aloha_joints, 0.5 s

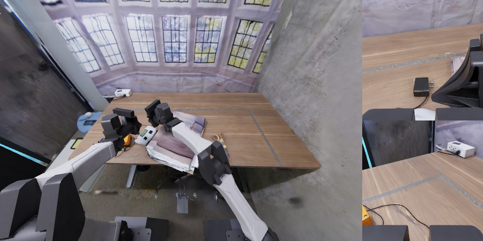R joints 38 153 139 -3 -21 -5, 530 237 120, 49 83 -28, 86 -51 -2, 0. L joints 10 94 56 16 22 9, 473 275 146, 91 -22 -34, -24 -97 0, 0. Camera 58 16 640, 68 3 -73, 2 -100 -2
[0.175, 1.633, 0.982, 0.278, 0.389, 0.150, 0.00, 0.662, 2.663, 2.421, -0.057, -0.358, -0.086, 0.00]

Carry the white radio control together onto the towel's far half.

[0.148, 1.685, 0.857, 0.380, 0.334, 0.147, 0.34, 0.681, 2.628, 2.210, 0.101, -0.391, -0.108, 0.36]
